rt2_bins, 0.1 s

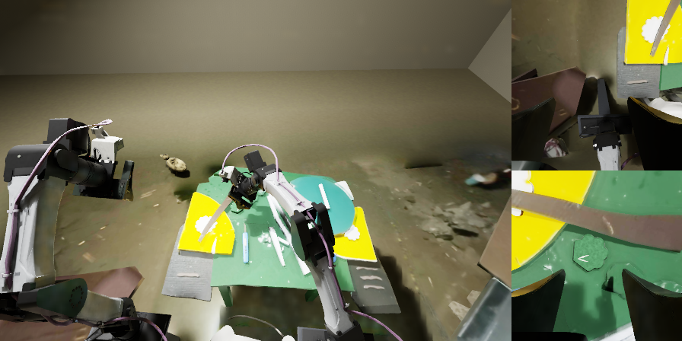R 452 28 65, 9 62 -78, 99 -16 -1, 68. L 275 349 324, 47 -1 -88, -3 -100 0, 87. Camera -66 -61 884, 64 4 -77, 8 -100 1

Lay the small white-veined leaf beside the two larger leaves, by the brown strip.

0 128 128 128 127 128 128 56 128 128 128 128 128 128 0
